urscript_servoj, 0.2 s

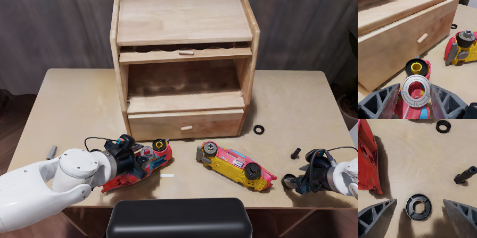R joints -28 7 -9 -109 62 19 17, 340 -373 62, 43 30 -85, 57 -82 0, 64. L joints 52 -20 -19 -126 -67 23 14, 392 86 130, 56 -54 -63, -69 -73 0, 37. Camera -4 2 853, 58 -2 -81, -2 -100 1
servoj([-0.4928, 0.1288, -0.1527, -1.8963, 1.0871, 0.3380, 0.2938]) # right
rq_move(66) # right
servoj([0.9030, -0.3462, -0.3234, -2.2004, -1.1680, 0.4069, 0.2379]) # left
rq_move(145) # left

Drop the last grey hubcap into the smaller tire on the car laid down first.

servoj([-0.5024, 0.1198, -0.1576, -1.8864, 1.0889, 0.3252, 0.2858]) # right
rq_move(64) # right
servoj([0.8929, -0.3833, -0.3264, -2.1750, -1.1713, 0.4247, 0.2417]) # left
rq_move(255) # left
